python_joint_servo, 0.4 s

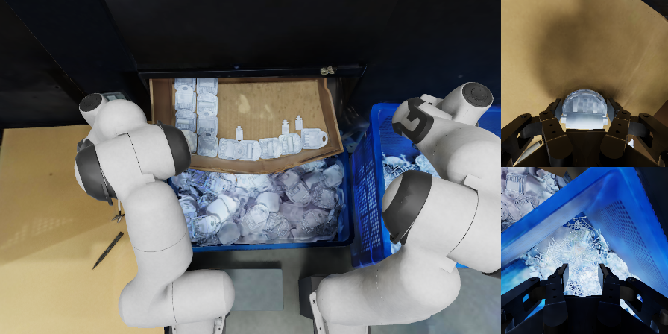R joints 2 7 -31 -135 6 149 -132, 475 -484 606, 12 -7 -99, 79 -60 14, 40. L joints 7 39 22 -115 -25 145 -33, 504 501 429, -6 -4 -100, 55 -83 0, 60. Camera 3 51 1622, 35 1 -94, 0 -100 -1
right.servo_j([0.034, 0.121, -0.542, -2.354, 0.108, 2.593, -2.295])
right.gripper.move(0.040)
left.servo_j([0.119, 0.683, 0.376, -2.004, -0.440, 2.538, -0.568])
left.gripper.move(0.060)

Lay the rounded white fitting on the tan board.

left.servo_j([0.119, 0.672, 0.378, -2.013, -0.440, 2.529, -0.566])
left.gripper.move(0.020)
